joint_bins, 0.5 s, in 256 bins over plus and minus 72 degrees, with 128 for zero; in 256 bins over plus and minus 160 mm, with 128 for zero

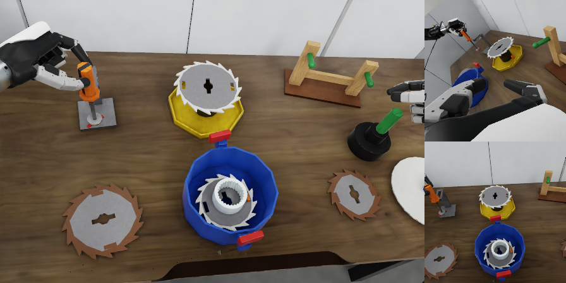R joints -81 -80 98 -8 103 24 -15, 471 -330 213, 32 90 -30, 71 -44 -55, 26, tips -5 119 183, -5 164 178, -14 122 115, -33 124 111, -52 127 109. L joints -70 62 -115 20 -66 -26 4, 547 263 210, -3 -81 -58, 99 -11 9, 24, tips 9 122 179, 8 165 176, 17 124 114, 36 124 110, 55 128 108. Camera 84 181 724, 50 -20 -84, -16 -98 14

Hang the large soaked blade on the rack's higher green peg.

125 144 140 132 197 125 114 81 128 128 128 128 128 128 128 128 128 128 128 128 128 128 128 132 129 139 126 133 135 127 0 128 128 128 128 128 128 128 128 128 128 128 128 128 128 128
